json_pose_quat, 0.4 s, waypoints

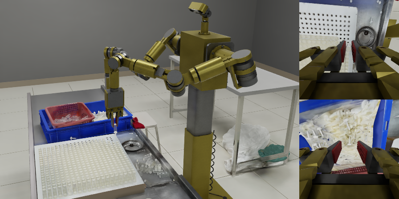R 522 -224 144, 1 0 -100, 11 99 0, 39. L 578 131 183, -1 -17 -99, -100 -6 2, 14. Camera 941 1679 894, -32 -88 -34, -94 34 0
{"right": {"position": [0.522, -0.224, 0.144], "rotation": [0.003, 0.055, 0.998, 0.002], "gripper": 0.039}, "left": {"position": [0.578, 0.131, 0.183], "rotation": [0.065, 0.726, -0.683, 0.053], "gripper": 0.014}}

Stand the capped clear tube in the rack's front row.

{"right": {"position": [0.521, -0.224, 0.124], "rotation": [0.003, 0.052, 0.999, 0.001], "gripper": 0.040}, "left": {"position": [0.578, 0.143, 0.149], "rotation": [0.054, 0.711, -0.700, 0.052], "gripper": 0.010}}
